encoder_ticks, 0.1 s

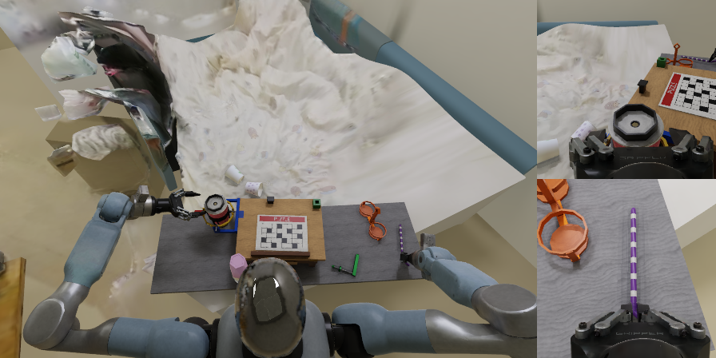R joints -47 -40 -28 119 120 -17 3, 290 -546 102, 36 -9 -93, -22 -97 1, 7. L joints -58 -9 84 -94 -68 15 63, 475 237 308, 26 -83 -49, -95 -31 1, 84. Camera -92 0 1296, 56 -2 -83, -5 -100 -2
1511,1598,1733,3398,3416,1857,2082,7,1383,1951,3007,975,1273,2224,2763,84

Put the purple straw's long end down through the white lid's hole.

1518,1582,1739,3402,3423,1845,2073,0,1383,1950,3007,975,1272,2224,2763,85
